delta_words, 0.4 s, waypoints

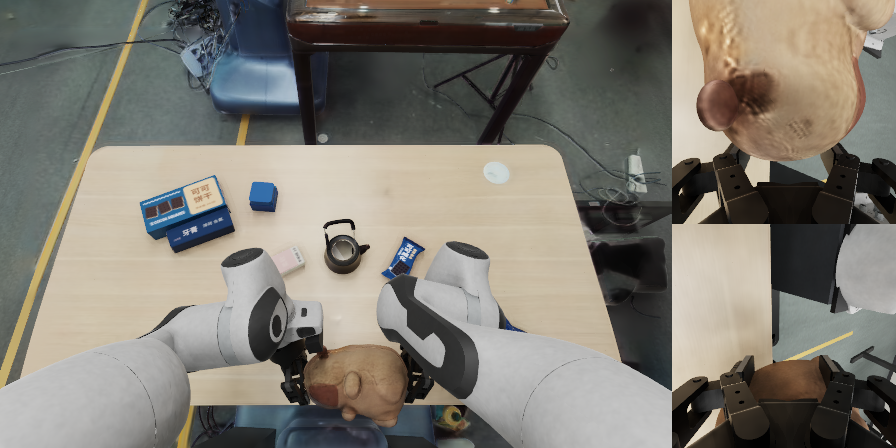R 138 801 -7, -21 77 -60, 2 -61 -79, 58. L -69 802 -10, 26 77 -58, 3 -60 -80, 62. Camera 892, 0 92 40, 100 1 0

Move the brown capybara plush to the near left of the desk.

R left 123 up 10 away 30 tipleft 1 open 1 L left 106 up 12 away 28 tipnear 1 tipright 1
